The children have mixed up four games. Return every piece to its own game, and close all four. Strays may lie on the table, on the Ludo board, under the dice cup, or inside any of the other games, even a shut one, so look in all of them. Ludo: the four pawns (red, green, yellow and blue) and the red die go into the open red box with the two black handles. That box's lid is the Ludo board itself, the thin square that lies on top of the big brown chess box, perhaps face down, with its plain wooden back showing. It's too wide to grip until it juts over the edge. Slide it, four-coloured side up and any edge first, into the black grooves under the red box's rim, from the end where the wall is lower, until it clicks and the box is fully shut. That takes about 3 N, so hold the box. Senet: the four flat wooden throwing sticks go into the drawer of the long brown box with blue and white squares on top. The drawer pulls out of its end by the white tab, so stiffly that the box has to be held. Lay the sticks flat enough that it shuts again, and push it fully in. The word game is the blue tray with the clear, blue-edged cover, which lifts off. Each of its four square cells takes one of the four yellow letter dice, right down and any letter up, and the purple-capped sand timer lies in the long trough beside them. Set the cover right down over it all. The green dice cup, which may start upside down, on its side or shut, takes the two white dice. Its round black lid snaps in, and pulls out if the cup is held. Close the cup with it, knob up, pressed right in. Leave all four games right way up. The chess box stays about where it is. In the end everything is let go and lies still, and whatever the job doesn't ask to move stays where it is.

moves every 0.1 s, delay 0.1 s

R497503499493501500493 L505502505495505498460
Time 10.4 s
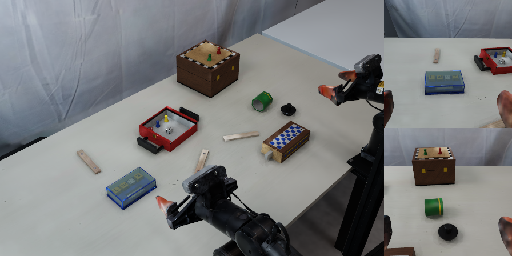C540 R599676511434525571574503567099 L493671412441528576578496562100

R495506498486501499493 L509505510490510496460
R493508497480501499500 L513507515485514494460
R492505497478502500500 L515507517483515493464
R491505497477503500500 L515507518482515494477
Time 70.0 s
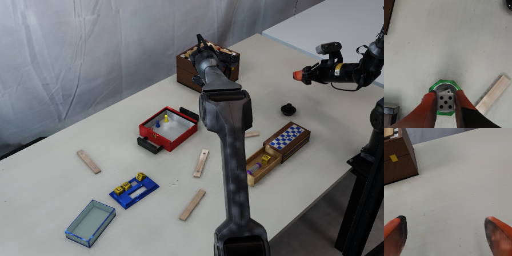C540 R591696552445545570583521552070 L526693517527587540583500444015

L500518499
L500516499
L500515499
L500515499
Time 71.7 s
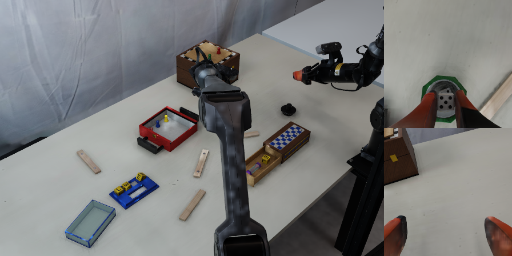C540 R591696552445545570583521552071 L526703517528588539583499444015

L500500501500500500514
L500500500500500500509
L500499500500500500505
hold
hold
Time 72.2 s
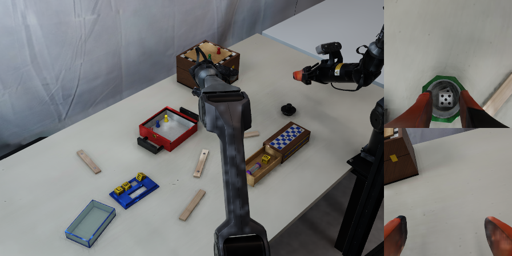C540 R591696552445545570583521552070 L526703516528588539583499444024

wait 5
L500487497
L499475493499500501500
L504477479495501502500
L509483467491501504500
L512493460489502505500
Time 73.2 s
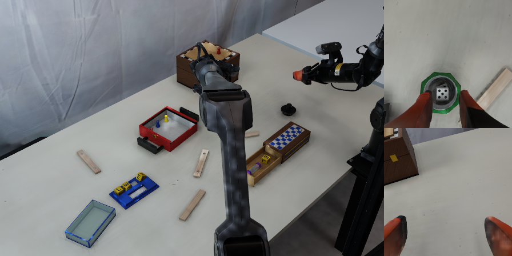C540 R591696552445545570583521552070 L527698514527589537583499444024

L514502456487502507500
L514505455487503507500
L514505454488503508500
L509502466491502506500
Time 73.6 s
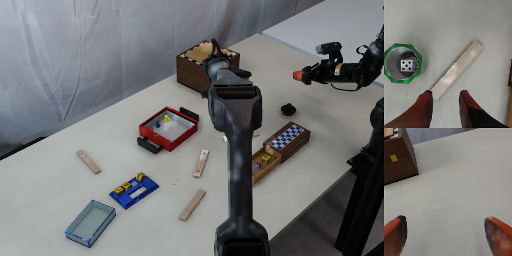C540 R591696552445545570583521552070 L532698500522594525581497441024

L508502466491502506500
L509503463491503507500
L511504457490504508500
L509503466492503507500
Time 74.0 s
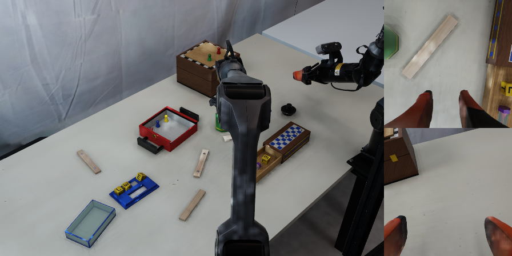C540 R591696552445545570583521552070 L536700490516598516579497439024

L508502467492503507500
L507502467493504508500
L507502466493504508500
L506502470493504507500
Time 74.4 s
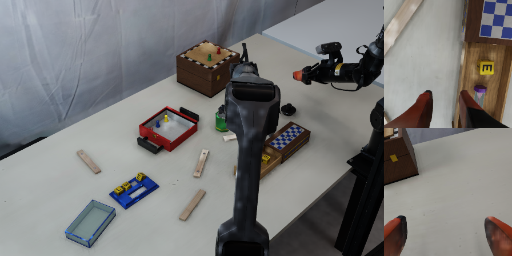C540 R591696552445545570583521552071 L540701479509599508576498436024

L503501476494503505500
L501500480496502505500
L501500482496502505500
L501500484497502504500
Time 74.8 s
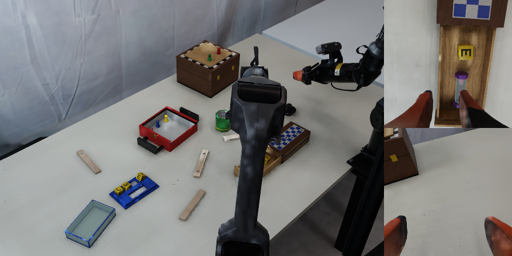C540 R591696552445545570583521552071 L542702473504600502574498433024

L500500486497502504500
L499499487497502504500
L499499487497501504500
L499499486497501503500
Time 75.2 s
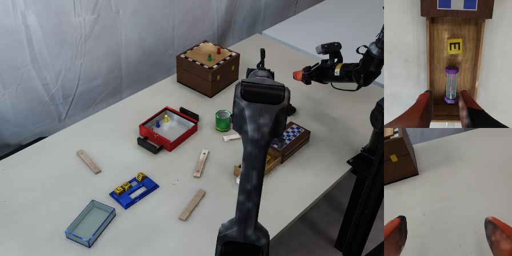C540 R591696552445545570583521552071 L544703469501600500573499431024

L498499489498501503500
L498499492
L497498494
L497498495
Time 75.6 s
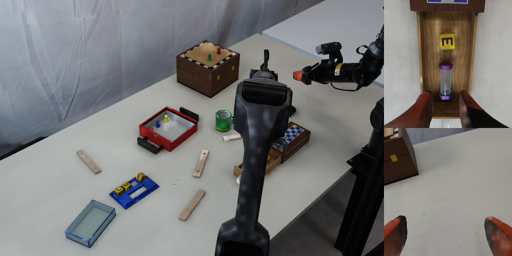C540 R591696552445545570583521552071 L544703467500600499572499430024

L496498495
L496498496
L497499496
L498499497
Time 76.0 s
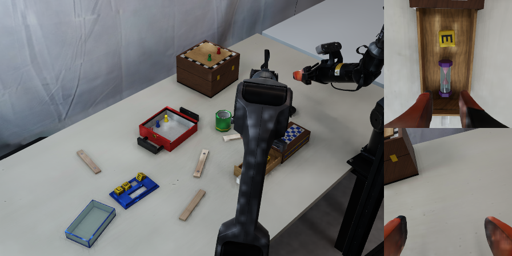C540 R591696552445545570583521552071 L544702467499600499572500430024

hold
hold
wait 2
L499510500
L499519500
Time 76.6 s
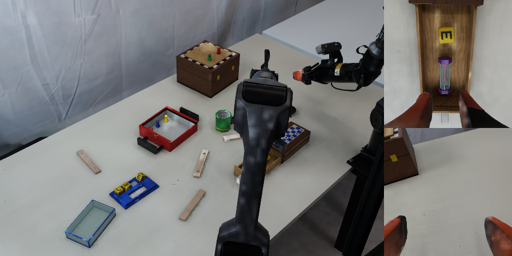C540 R591696552445545570583521552071 L543702466498600498572500430024

L499517501
L499519503
L500520504
L500522503
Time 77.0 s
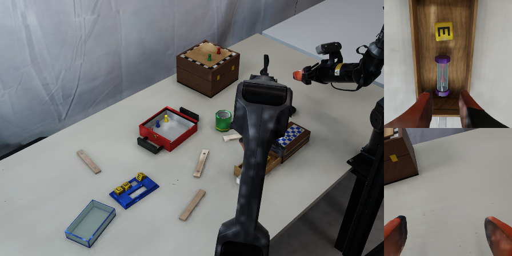C540 R591696552445545570583521552071 L543706465498600497572499430024

L500520503
L500517503
L500515503
L500515503
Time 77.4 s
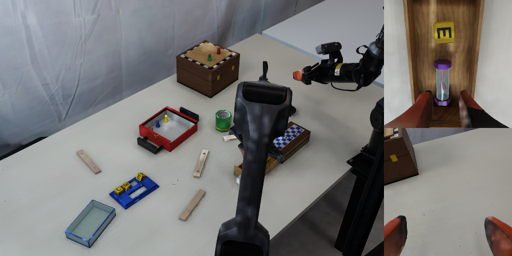C540 R591696552445545570583521552071 L543711465498600497572500431024

L500515503
L500515503
L501512503
L501509503
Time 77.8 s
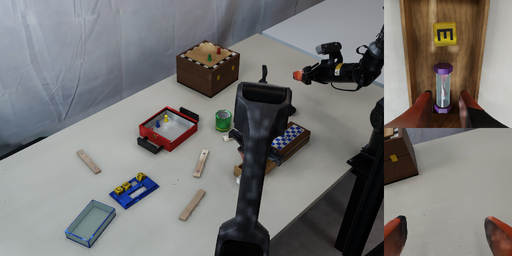C540 R591696552445545570583521552071 L542713465498600497572500431024

L501507503
L501507502
L501507502
L501505502
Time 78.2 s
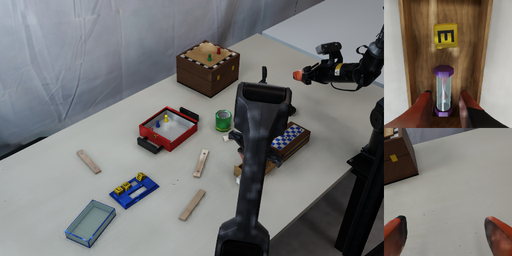C540 R591696552445545570583521552071 L542715465498600498572500431024

L501503501
hold
hold
hold
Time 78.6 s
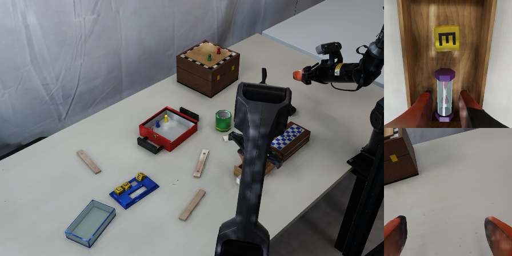C540 R591696552445545570583521552071 L542716465498600498572500431024

hold
L500500500500500499484
L500500500500500499484
L500500500500500499493
L499500500500500500495
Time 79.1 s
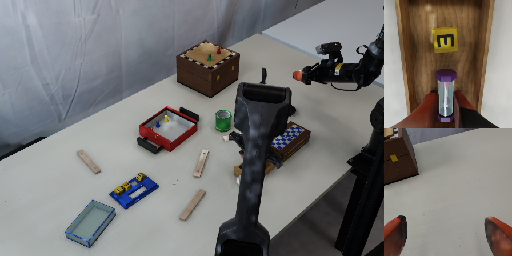C540 R591696552445545570583521552071 L543716465499600498572500430013

L499500500500499500495
L499500500500499500495
L499488500
L499476499
L494466498
L488459498
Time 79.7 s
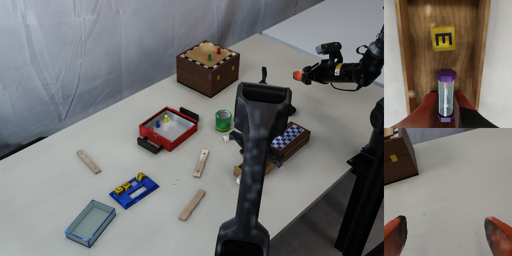C540 R591696552445545570583521552071 L543713465499600497571499430013

L474466495500501500490
L463476492
L459484490499502501490
L457489487
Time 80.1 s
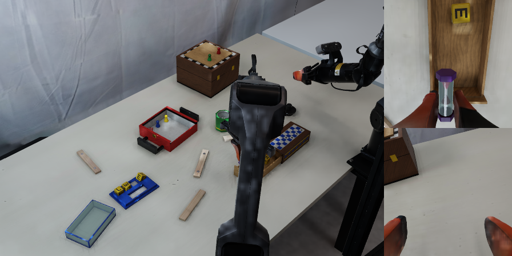C540 R591696552445545570583521552071 L535705464499600498572499430013

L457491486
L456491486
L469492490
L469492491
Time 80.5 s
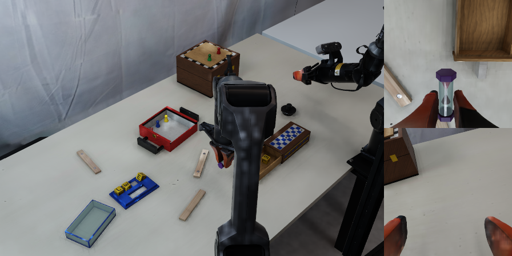C540 R591696552445545570583521552071 L521703461500600497571498430013

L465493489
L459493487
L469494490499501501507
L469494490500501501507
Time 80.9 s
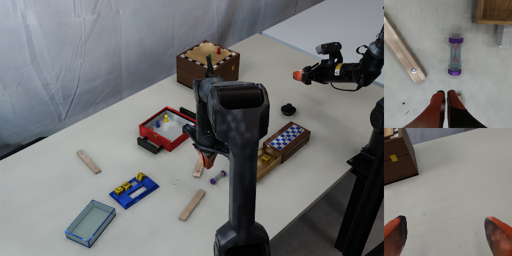C540 R591696552445545570583521552071 L511703458500600497571498430000

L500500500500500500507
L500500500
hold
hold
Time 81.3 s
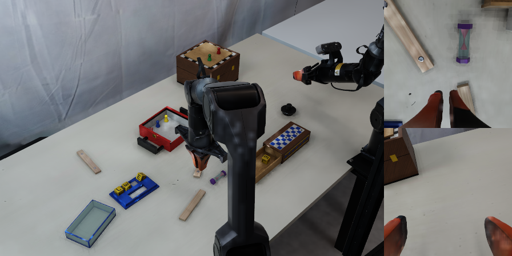C540 R591696552445545570583521552071 L507703457500600497571498430004

hold
L509500501500500500528
L516500504500500500527
L520500505500500500515
